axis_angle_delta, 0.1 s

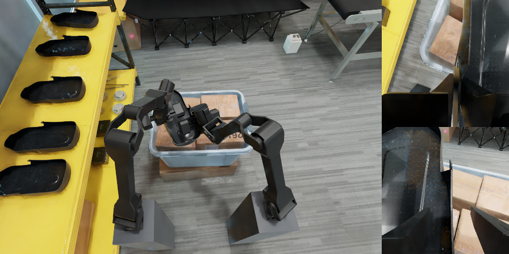R 429 6 24, 75 31 -59, 34 -94 -5, 46. L 411 146 33, 23 8 -97, 35 -94 1, 3. Camera -125 36 860, 52 -1 -86, -7 -100 -3

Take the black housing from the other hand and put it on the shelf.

right position: -0.1 0.1 0.0; rotation: 0.54 -0.79 0.29 0.1; gripper: 4.3
left position: 0.0 0.0 0.0; rotation: -0.92 -0.29 -0.24 0.1; gripper: 0.0
